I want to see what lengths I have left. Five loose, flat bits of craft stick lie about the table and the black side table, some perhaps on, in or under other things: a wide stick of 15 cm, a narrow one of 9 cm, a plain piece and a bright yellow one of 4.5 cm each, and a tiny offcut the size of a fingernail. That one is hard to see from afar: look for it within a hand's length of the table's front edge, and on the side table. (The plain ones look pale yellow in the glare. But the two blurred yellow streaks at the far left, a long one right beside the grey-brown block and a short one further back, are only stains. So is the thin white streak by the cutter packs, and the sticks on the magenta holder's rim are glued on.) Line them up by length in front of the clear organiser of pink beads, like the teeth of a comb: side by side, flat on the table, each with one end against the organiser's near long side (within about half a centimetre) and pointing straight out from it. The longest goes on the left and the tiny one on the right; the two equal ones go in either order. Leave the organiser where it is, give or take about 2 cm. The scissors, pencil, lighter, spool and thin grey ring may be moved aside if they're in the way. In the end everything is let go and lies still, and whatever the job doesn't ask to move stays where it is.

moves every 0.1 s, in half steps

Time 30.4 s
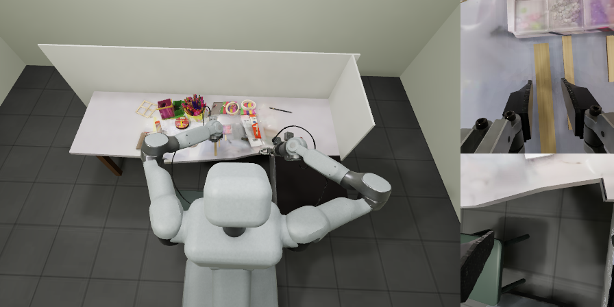C561 R553808418470590532595531504099e634716325 L477830456498594535600500506025e419720373

L496508500
L503510502
L502510501
L501506503
L502504504
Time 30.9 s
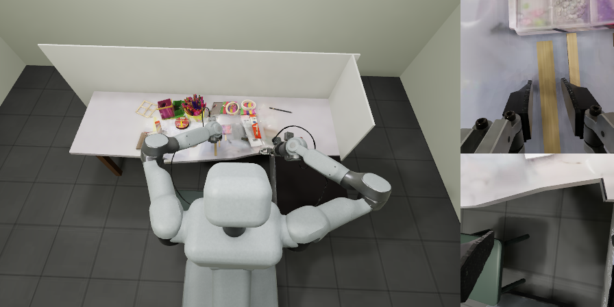C561 R553808418470590532595531504099e634716325 L476832456498594535600500506025e419721373

L502506501
L501506498
L499506497497500501475
L499506497497500501475
L498504496500498500486
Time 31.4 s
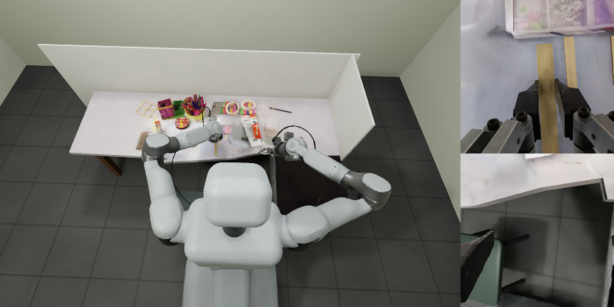C561 R553808418470590532595531504099e634716325 L477833457498594535600499506013e420721373

L496504495500498500488
L496504495499500502488
L498504496499500502488
L498502496
L497500498
L496500502
L497500505
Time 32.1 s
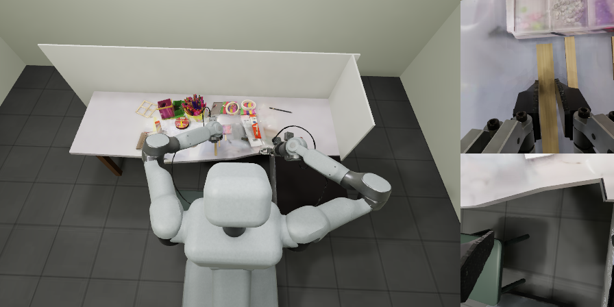C561 R553808418470590532595531504099e634716325 L477833457498594535600500506013e420721373

L497500505
hold
hold
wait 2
L501502503
L501502503498500499514
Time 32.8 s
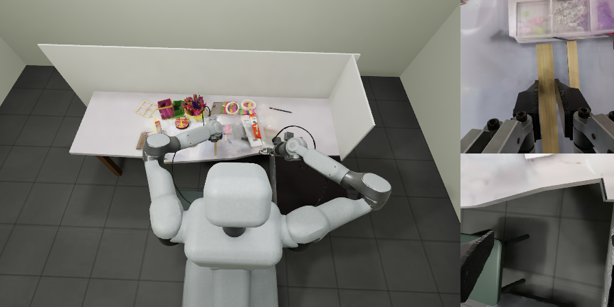C561 R553808418470590532595531504099e634716325 L476832458498594535600500506014e420721373

L500502500498500499510
L499502497500500500507
L502502497
L502502497
L502502497
L502480497
L502458497
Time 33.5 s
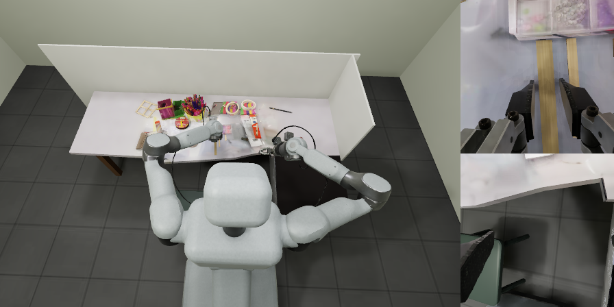C561 R553808418470590532595531504099e634716325 L476831457497594534600501506022e419720373

L481442512503498499500
L465438526
L434444539504494500500
L417448549507492499500
L401466557507492499500
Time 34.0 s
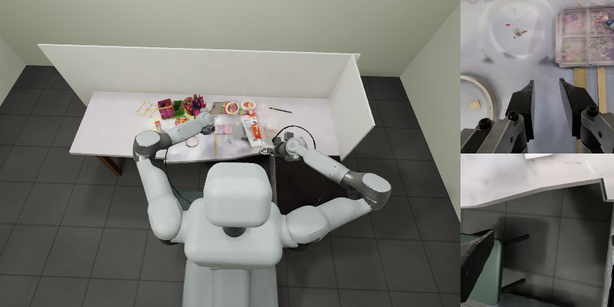C561 R553808418470590532595531504099e634716325 L463820464497593536600500510022e412714371

L393482559506492501500
L391492558506490501500
L390492557506490501500
L386496555504490500500
L387498553504490500500
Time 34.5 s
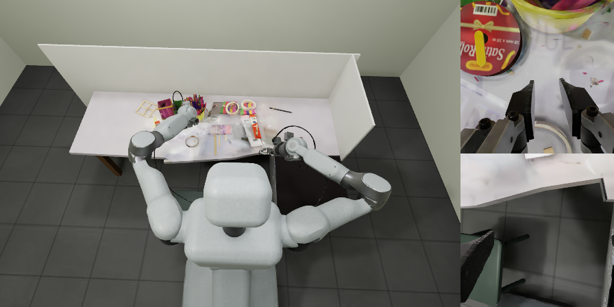C561 R553808418470590532595531504099e634716325 L437819477495592540599499516022e409714369

L400500547505492503500
L416502540503492502500
L446502527
L461498519
L482498511
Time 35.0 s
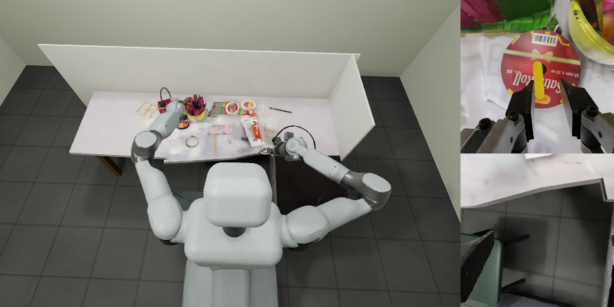C561 R553808418470590532595531504099e634716325 L422820484492591541598500520022e411716370

L494498506
L501496503
L501496503
L501496503
L501496503
L501496503
L501496503
L501496503
L501496503
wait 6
L495518497
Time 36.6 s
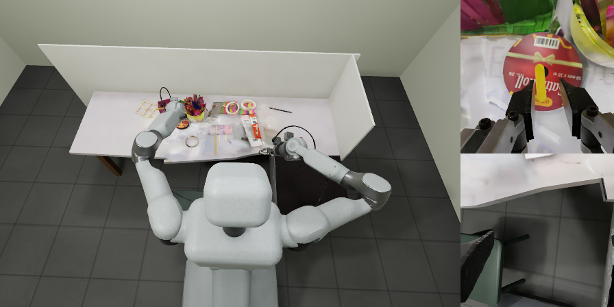C561 R553808418470590532595531504099e634716325 L421819485492591541598500520022e412716370

L490536497
L490542494
L492534493
L497522498
L498518496
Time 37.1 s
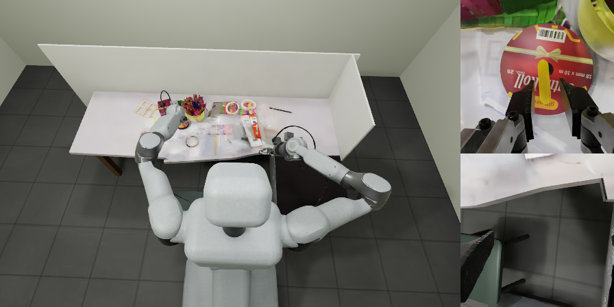C561 R553808418470590532595531504099e634716325 L420826485492591541598499520022e414720371

L498516496
L497514498e507494504
L498512499e508490507
L494506499
L495506497501500503479
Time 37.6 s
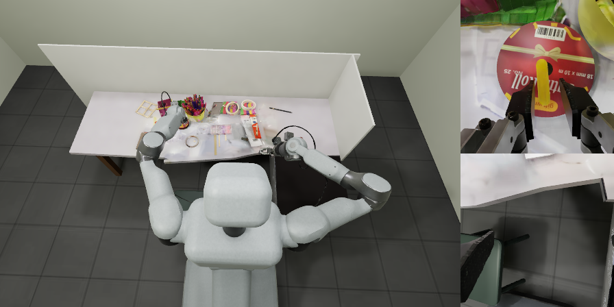C561 R553808418470590532595531504099e634716325 L421827485492591542598499520017e415719371

L496506495502500501479
L498506495500500500488
L497506494497500501492
L498506495497500501492
L498506496500500500492
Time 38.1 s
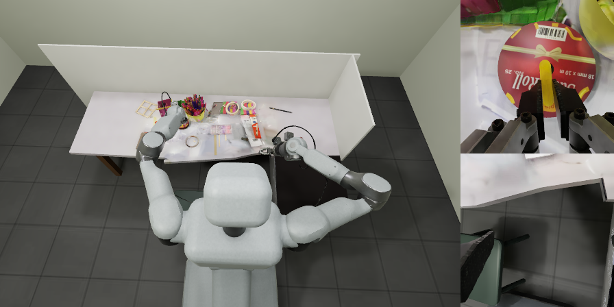C561 R553808418470590532595531504099e634716325 L421827485492590542598500520009e415719371

L498480496
L498454496
L523452492
L554468482500502500492
L592486467498506499492
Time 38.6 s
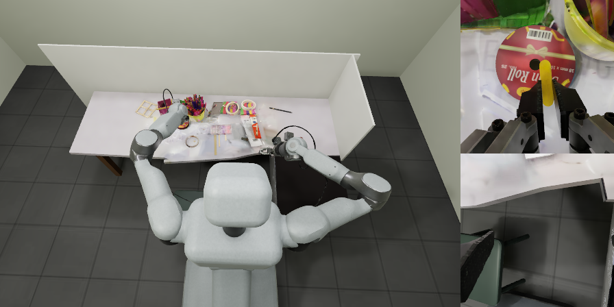C561 R553808418470590532595531504099e634716325 L426820482491590542598501520009e411713370

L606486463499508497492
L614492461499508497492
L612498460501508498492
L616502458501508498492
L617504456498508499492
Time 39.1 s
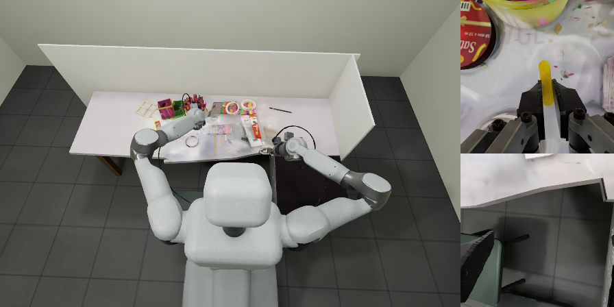C561 R553808418470590532595531504099e634716325 L453818473494590543599500514004e412711371

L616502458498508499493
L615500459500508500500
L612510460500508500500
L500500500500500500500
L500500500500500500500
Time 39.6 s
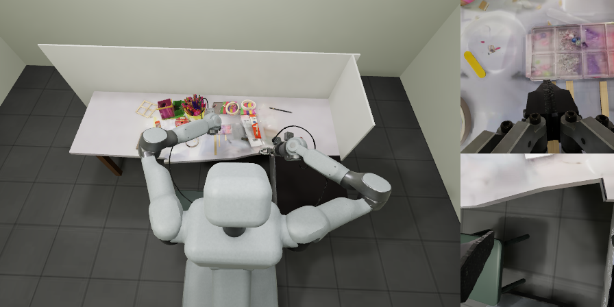C561 R553808418470590532595531504099e634716325 L472818467495590543599500510000e419712374

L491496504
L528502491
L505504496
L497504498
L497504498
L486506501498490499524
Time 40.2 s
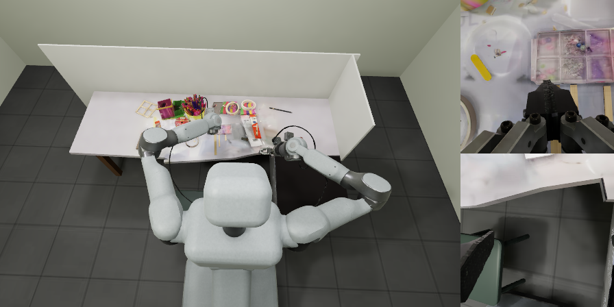C561 R553808418470590532595531504099e634716325 L473818467495590543599500511002e419712374

L475510504497482498524
L457516510495470497519
L448518514495460497505
L438520516493454496500
L437522517493454496500e523550499
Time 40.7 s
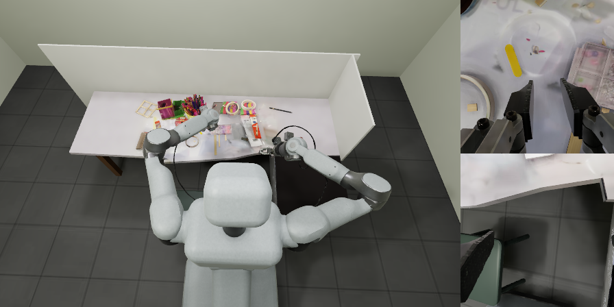C561 R553808418470590532595531504099e634716325 L460821470485592535591499541023e423716375

L443518516495460497500e523552497
L457520510494464494500
L471514507495476497500
L478508506498484499500
L488506500498492499500e506522497
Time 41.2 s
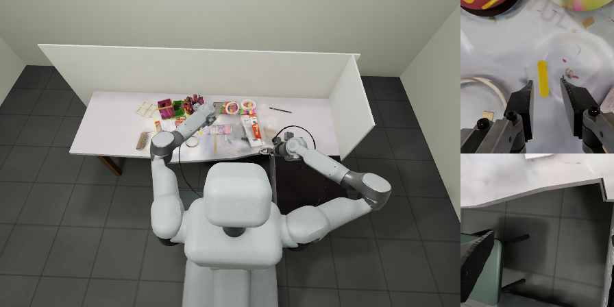C561 R553808418470590532595531504099e634716325 L451824473479594528579500561023e427723375

L497504498e503520495
L506506497
L501504498
L501504498
L501504498
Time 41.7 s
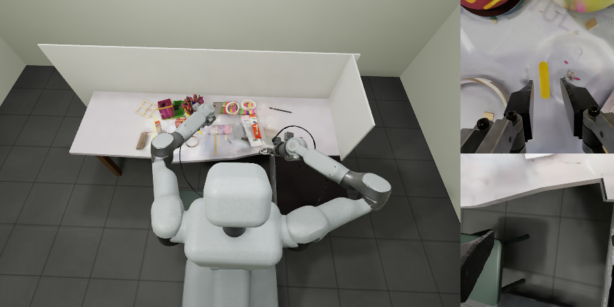C561 R553808418470590532595531504099e634716325 L451824473479594527579499562023e428726374

L501502498
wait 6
L499520497
L499538497
L499540497
L497530498
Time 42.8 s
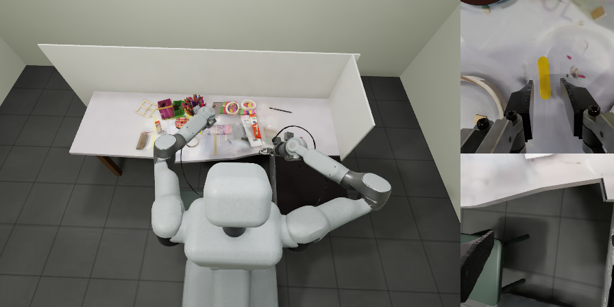C561 R553808418470590532595531504099e634716325 L452830472480594527579499562023e430728374

L497520501e507520495
L498516499e506520494
L504512498
L500508500
L500508500500500500495
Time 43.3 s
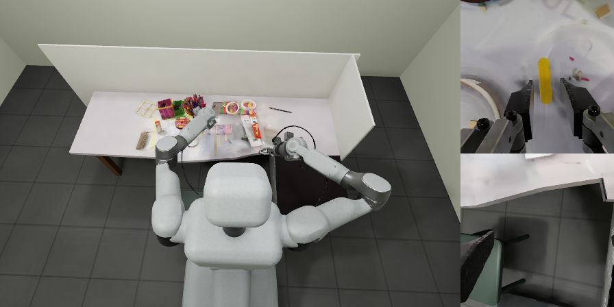C561 R553808418470590532595531504099e634716325 L451832473479594527579499562023e431731374

L499510497500500500495
L500508496500500500478
L498508495500500500480
L498508495497500501490
L497508494497500501492
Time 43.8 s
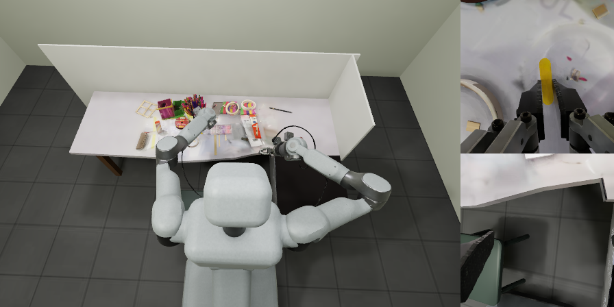C561 R553808418470590532595531504099e634716325 L452833473479594528579499561009e431731374

L496508495500498500492
L498508495500498500492
L497482494
L497456494
L525452496501512498492
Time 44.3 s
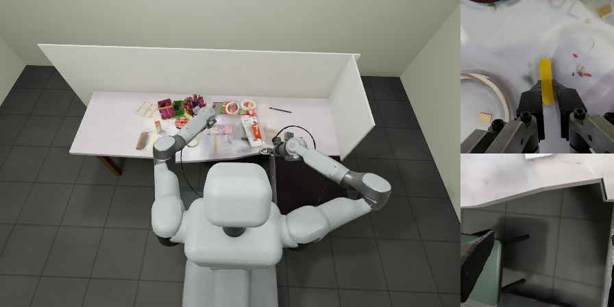C561 R553808418470590532595531504099e634716325 L452828471479594527579500561009e429730373

L554466494501524498492
L585484477500538500492
L599486471502546501492e485506494
L608494467500548500492e492512493
L615504464499546497492
